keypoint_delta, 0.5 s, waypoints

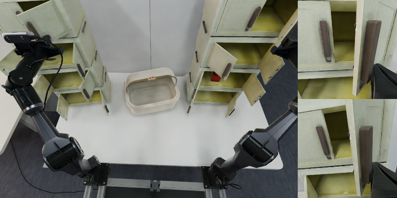R 485 403 507, -1 9 100, 99 11 0, 0. L -395 405 536, 2 6 100, 100 -3 -2, 0. Camera 1024, -2 84 54, 100 2 0

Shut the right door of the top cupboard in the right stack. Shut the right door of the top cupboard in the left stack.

R458496551499497500499498500 L470498545496495500496494499
